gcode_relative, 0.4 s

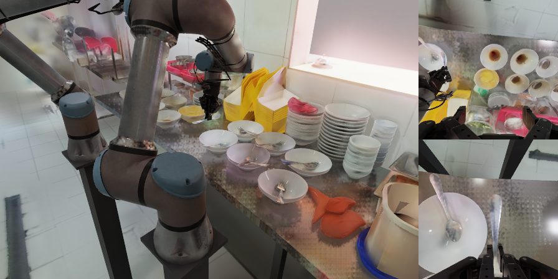R 497 119 121, -12 3 -99, 2 100 3, 10. L 379 365 470, 48 0 -88, -3 100 -1, 88. Camera -281 -689 598, 61 63 -47, 72 -70 0

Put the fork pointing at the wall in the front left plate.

T1 G91 G1 X-25.5 Y-38.1 Z-25.3 A0.7 B6.5 C-10.5 S0.1
